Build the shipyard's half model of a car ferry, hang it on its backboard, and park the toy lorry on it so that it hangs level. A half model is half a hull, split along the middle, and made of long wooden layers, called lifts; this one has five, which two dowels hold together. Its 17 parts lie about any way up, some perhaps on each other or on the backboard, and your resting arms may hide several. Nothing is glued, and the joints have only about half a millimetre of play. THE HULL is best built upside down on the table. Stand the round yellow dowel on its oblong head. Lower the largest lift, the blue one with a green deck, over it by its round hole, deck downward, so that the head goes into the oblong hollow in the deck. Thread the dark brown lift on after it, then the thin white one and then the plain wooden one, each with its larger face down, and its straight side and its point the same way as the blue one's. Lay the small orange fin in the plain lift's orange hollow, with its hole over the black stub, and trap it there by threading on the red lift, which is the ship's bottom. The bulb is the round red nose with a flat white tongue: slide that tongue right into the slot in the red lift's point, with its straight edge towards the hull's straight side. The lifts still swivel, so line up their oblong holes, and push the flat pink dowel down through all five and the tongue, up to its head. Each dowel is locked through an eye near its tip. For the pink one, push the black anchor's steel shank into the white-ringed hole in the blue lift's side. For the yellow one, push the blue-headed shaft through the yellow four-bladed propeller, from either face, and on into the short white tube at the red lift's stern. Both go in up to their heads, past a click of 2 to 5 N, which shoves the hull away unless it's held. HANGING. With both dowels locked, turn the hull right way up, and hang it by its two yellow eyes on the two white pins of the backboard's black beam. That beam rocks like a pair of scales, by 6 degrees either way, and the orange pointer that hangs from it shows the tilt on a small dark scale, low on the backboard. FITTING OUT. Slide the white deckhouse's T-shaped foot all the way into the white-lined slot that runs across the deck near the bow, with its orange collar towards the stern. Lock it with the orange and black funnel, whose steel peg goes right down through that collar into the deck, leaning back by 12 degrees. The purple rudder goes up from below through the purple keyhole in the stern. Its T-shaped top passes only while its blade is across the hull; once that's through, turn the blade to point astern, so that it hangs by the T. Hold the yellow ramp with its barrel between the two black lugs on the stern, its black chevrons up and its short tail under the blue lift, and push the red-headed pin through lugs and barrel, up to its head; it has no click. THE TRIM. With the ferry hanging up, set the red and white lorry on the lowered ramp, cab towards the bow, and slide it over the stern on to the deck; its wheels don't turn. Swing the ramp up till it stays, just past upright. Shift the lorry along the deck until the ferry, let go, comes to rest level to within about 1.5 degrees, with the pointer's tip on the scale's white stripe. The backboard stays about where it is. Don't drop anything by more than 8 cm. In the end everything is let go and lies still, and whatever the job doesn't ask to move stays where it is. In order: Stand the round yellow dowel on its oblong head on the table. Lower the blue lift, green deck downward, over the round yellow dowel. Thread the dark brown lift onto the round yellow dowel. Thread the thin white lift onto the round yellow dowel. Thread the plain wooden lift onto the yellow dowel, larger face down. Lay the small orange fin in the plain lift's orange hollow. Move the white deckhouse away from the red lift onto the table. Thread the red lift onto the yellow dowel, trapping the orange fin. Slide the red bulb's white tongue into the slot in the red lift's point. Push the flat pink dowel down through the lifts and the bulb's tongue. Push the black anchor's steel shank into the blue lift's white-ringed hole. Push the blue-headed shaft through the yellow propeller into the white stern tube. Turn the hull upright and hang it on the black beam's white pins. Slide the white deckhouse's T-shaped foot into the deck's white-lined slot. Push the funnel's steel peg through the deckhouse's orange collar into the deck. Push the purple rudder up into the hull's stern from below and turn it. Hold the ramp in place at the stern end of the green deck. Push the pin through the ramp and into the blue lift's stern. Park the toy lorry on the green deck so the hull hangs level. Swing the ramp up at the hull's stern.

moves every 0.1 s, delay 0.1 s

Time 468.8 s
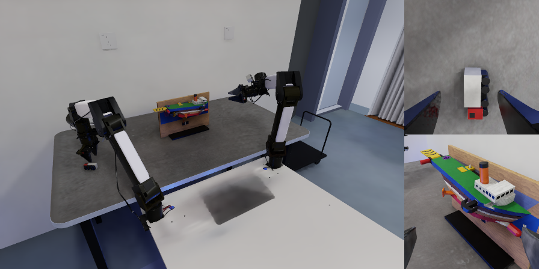C530 R539604538403525508509501600088 L377653461500600502498502400049

R502496498 L498500496
R501496498
R501496498
R500497498
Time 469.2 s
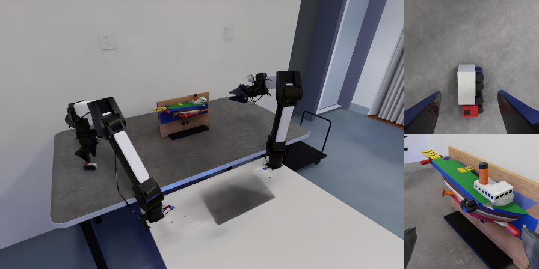C530 R540603538403524508509501600088 L377653460500600501496501400049

R500496498
R500497498
R500498499
hold
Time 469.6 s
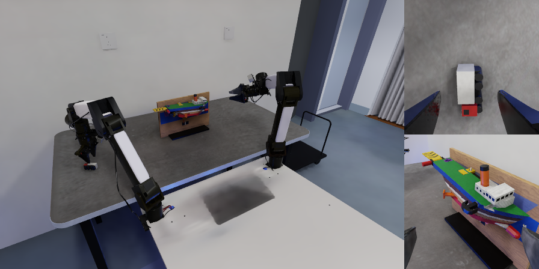C530 R540603538403523508508500600088 L376653460500600501496501400049

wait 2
L500509500
L500517501
L499515502
L499513503
